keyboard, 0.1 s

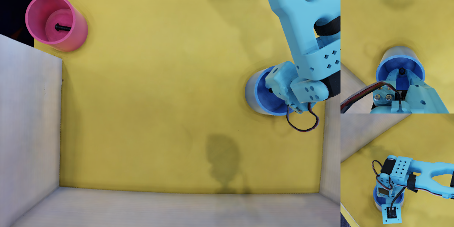R 177 407 19, 2 100 1, -78 1 62, 12. Camera 446, -1 100 -4, 100 1 0

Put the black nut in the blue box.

> f3 x12
